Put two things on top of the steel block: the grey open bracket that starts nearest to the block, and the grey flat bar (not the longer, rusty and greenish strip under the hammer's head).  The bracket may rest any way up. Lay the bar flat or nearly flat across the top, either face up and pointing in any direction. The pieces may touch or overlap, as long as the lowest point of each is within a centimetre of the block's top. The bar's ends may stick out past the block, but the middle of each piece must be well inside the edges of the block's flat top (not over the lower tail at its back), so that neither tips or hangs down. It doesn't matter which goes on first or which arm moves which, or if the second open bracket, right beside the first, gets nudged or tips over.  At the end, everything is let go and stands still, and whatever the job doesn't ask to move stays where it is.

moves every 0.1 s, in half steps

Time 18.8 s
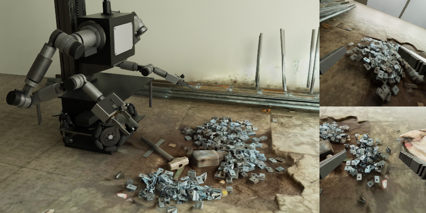C519 R465650600573563474467499406092e343626628 L548660786588535468477472407092e409627826

R513502500500494500500 L495504493503506503500
R528508501500486500500 L490508484506510504500
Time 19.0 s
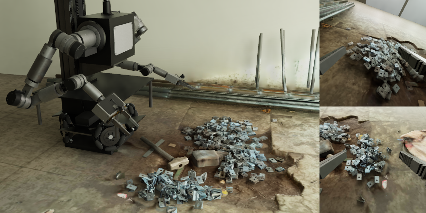C519 R466650600573564476470499405092e344626625 L547661786587536467475474407092e410627828

R549512501500474500495 L480514473513520508500
R565516502500466500495 L473522465519526510500
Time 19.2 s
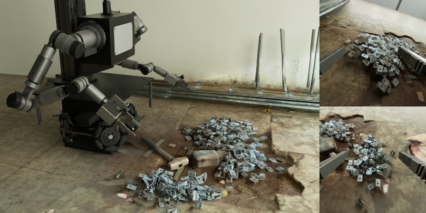C519 R472652601575564484480499402089e348627617 L545663783583541462468478408092e413626835

R583518500500458500493 L467528457522534513493
R594520500500452500495 L463532450525540516493
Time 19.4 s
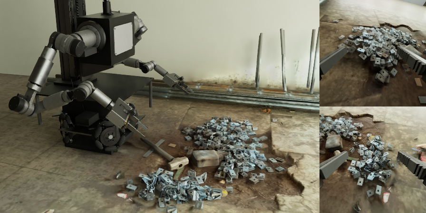C519 R481654602576564497497500400086e355628606 L541666778575550456457484411088e419626844

R596520500499450498493 L462530448528542518492
R594520502499450498495 L460530448528540518495
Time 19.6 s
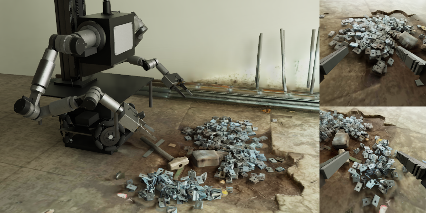C519 R490657602576564512516499401082e364628597 L536670773564559451445490417084e430626853

R591526510500452500493 L460530448527540516494
R585530518500452500495 L462528448527542516495e636502542
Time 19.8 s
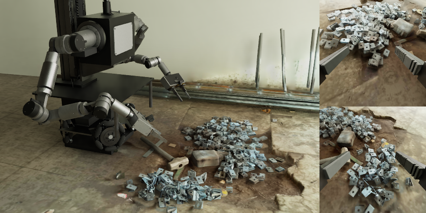C519 R499660603572565525534499406078e376629591 L532673768552568449434494425080e443626858

R577536530501466504493 L464528447527542516494e649502525
R572540536501482508495 L465528449527540516495
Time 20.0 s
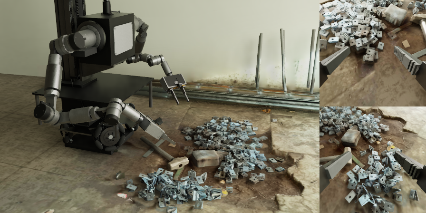C519 R507664607568566534544501410074e386631591 L528676762540576449423497436077e458627860

R563548545498510513493 L464528447527540516494
R558552549498536518495 L464526447527542516495
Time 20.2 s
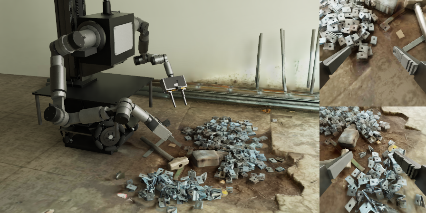C519 R513669611566570528536503407070e394634594 L524680757527584452414498448074e472627857

R551558560497544520494 L461528440511546507493
R545562565495544521495 L456530431496548501494
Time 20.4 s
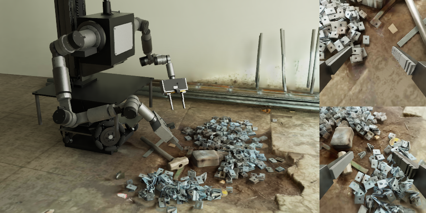C519 R517677617564575516519505402067e400637603 L519683751517585451407498464069e481627853

R541562572495542521493 L448536432492550501492
R539566578497542520495 L451534428489550498494
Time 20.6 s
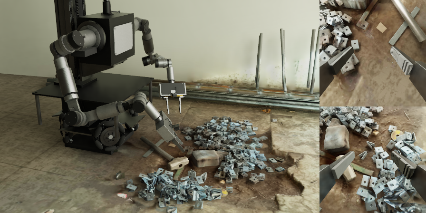C519 R521684625559580505502505400063e408640613 L514687744507584446402498483065e485627852

R537566578497542520494 L449536429489550500493
R535564579497542520495 L448536427487550500494
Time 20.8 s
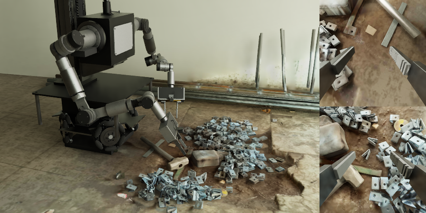C519 R524691633553585495484504401060e416641625 L508692737497582443400498502061e490626849

R530552566497534516495 L451532428487548500492
R526540554496526512500 L451532428489548500494e521522435
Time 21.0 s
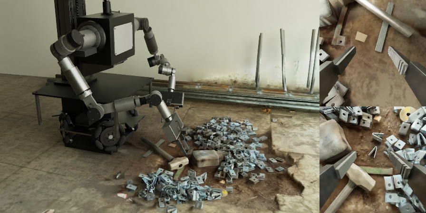C519 R527697640546588489472503404057e423639634 L503696730486580442402499521056e494627844

R519524534497516510500 L459526438489540500494e504530435
R514512522498508505500 L461520446490532502500
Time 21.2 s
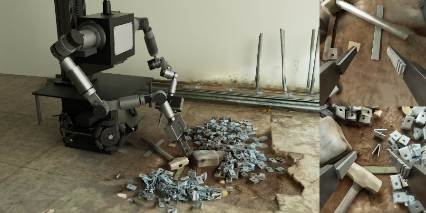C519 R528699643543589486467501406057e427637638 L499699725478578442406500535053e495630837

R509504507 L474512465494522500500
R504500501 L486502473496512501500e486520467
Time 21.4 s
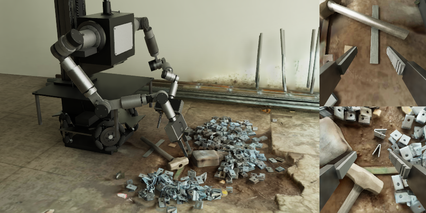C519 R529700643542589485465501406057e428637639 L497701722474578442409500541052e495631834

L492500484498506501500e477520478
L492498490
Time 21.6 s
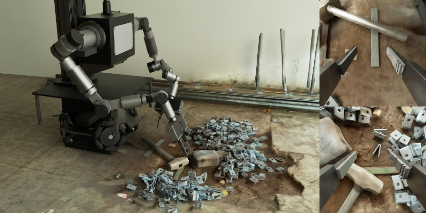C519 R529700643542589485465501406057e428637639 L497701721473577442410501543052e494632832

R503500497 L496498495
L498498494
L498498494
L498496494
L499498496
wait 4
R503512497500500500494 L493514492500500500495
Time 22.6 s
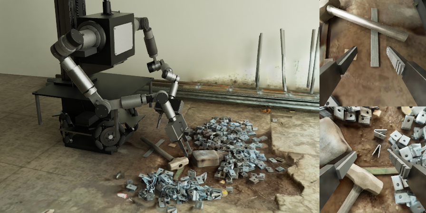C519 R529700643542589485466500406055e428637639 L496701720473577442409500542051e493633831

R507526491500500500494 L488528483500500500495
R512542485500500500489 L479546471498500501491
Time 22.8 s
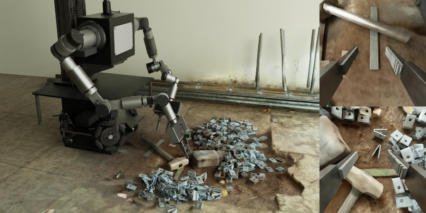C519 R530704642542589485466500406050e429636639 L495705718473577442409500542047e491634829

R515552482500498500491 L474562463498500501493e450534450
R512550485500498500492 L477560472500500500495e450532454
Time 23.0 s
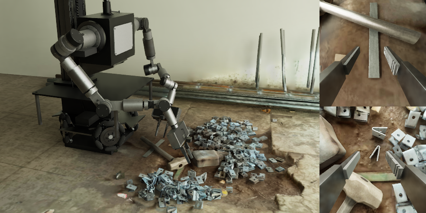C519 R532709640543589485467500406044e430636638 L492712715473577442410501543042e487637824

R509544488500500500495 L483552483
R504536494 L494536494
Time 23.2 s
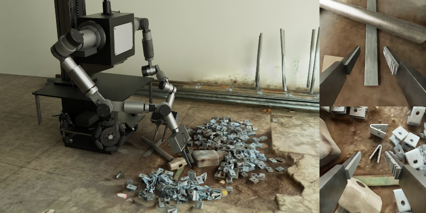C519 R532714639542589485467500406041e431635638 L491717714473577442410500543041e484639822

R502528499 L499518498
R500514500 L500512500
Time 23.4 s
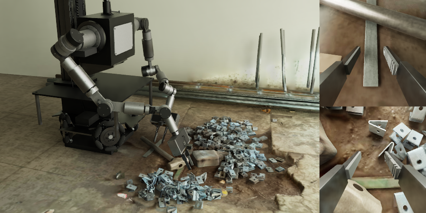C519 R532717638542589484466499406041e431635637 L491719714473577442410500543041e484639821

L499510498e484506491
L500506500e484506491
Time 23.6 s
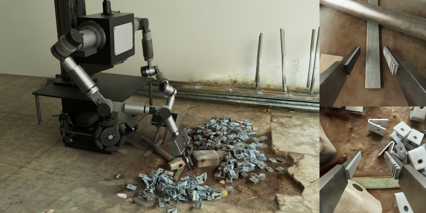C519 R532717638542589484466499406041e431635637 L491719713473577442410501543041e483640820

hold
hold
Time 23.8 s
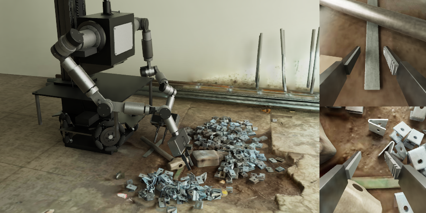C519 R532717638542589484466499406041e431635637 L491719713473576441410501543041e482640820

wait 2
R500500494502506499500
R500500487502514499500 L500504500
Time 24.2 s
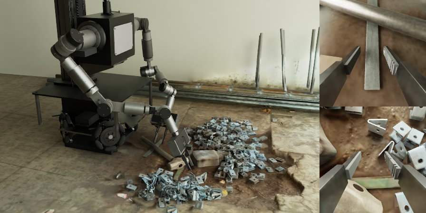C519 R532717638542589484463501407041e431635638 L491719713473577442410501543041e482640820

R496500478500520500495 L500504500
R496500472498524501495 L499504498
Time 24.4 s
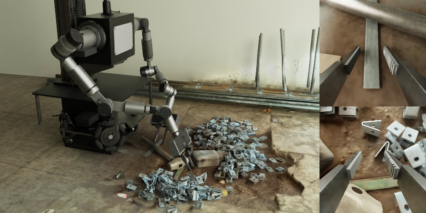C519 R532717635541589481456501410038e432635638 L491720714473577442410501543041e482640820

R496500478498520501500 L501504497
R497498486500512500500 L500504500
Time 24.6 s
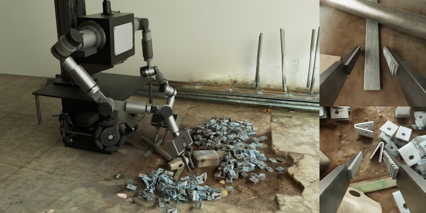C519 R532717634539589478450500413037e433634639 L491720713473577442410501543041e482640819

R500500494 L498502501500500500460
L500502500500500500460
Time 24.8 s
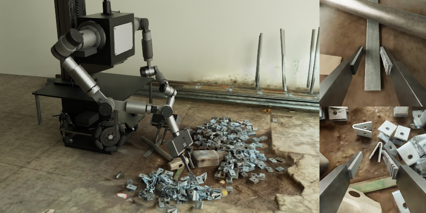C519 R531717633539589477449500414037e433634639 L491720713473576441409501542027e482640819

L500502500500500500470
L500500500500500500477
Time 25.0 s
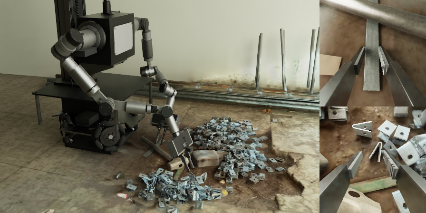C519 R531717633539589477449500414036e433634639 L491720713473576441409501542024e482640820

L500500500500500500477
L500500500500500500477
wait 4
R499506498 L508498516
R498512494 L513496529
